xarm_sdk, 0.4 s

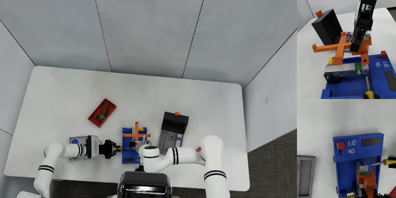R 313 44 119, 36 22 -91, -8 98 21, 14. L 286 140 58, 20 -73 -65, -97 -8 -21, 15. Camera 53 -22 1323, 37 2 -93, 6 -100 0
right.set_servo_cartesian([312.7, 44.4, 119.0, 167.2, 21.5, 179.8])
right.set_gripper_position(191)
left.set_servo_cartesian([286.3, 139.8, 57.6, -162.4, -46.7, -98.1])
left.set_gripper_position(200)

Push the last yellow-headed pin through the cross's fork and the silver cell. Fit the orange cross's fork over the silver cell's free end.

right.set_servo_cartesian([314.0, 45.9, 113.2, 166.7, 21.9, 180.2])
right.set_gripper_position(0)
left.set_servo_cartesian([286.3, 139.9, 57.4, -162.5, -46.6, -98.0])
left.set_gripper_position(0)
